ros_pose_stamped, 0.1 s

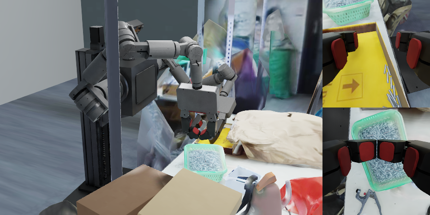R 497 -132 142, 1 29 -96, 100 -1 1, 1. L 437 115 34, -17 -83 -54, -97 24 -6, 106. Base. Head 0 30. Camera 911 -1694 884, -34 88 -34, 93 36 0
right_pose: {position: {x: 0.4974, y: -0.1317, z: 0.1422}, orientation: {x: -0.705, y: -0.695, z: -0.105, w: 0.099}}
right_gripper: {position: 0.0012}
left_pose: {position: {x: 0.4372, y: 0.1149, z: 0.0341}, orientation: {x: 0.528, y: -0.699, z: 0.317, w: 0.363}}
left_gripper: {position: 0.1060}
base: {forward: 0.0000, left: 0.0000, turn_left: 0.000}
head: {pan: 0.000, tilt: 0.524}

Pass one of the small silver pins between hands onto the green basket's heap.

right_pose: {position: {x: 0.4975, y: -0.1319, z: 0.1423}, orientation: {x: -0.704, y: -0.695, z: -0.105, w: 0.099}}
right_gripper: {position: 0.0000}
left_pose: {position: {x: 0.4405, y: 0.1084, z: 0.0339}, orientation: {x: 0.531, y: -0.696, z: 0.319, w: 0.363}}
